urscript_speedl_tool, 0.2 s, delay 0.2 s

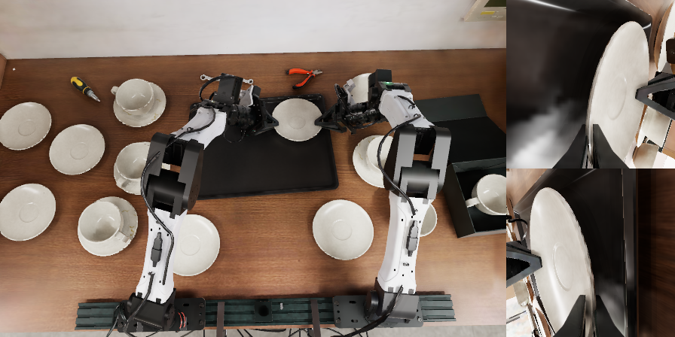R 178 895 474, -81 59 9, 58 81 -7, 6. L 49 893 472, 79 59 14, 58 -81 11, 5. Camera 920, -1 94 35, 100 1 0

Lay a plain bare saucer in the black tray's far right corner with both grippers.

speedl(in_tool([-0.003, -0.003, 0.008, -0.02, -0.02, -0.02]), a=5) # right
rq_move(204) # right
speedl(in_tool([-0.010, 0.002, 0.011, -0.01, -0.03, 0.04]), a=5) # left
rq_move(206) # left
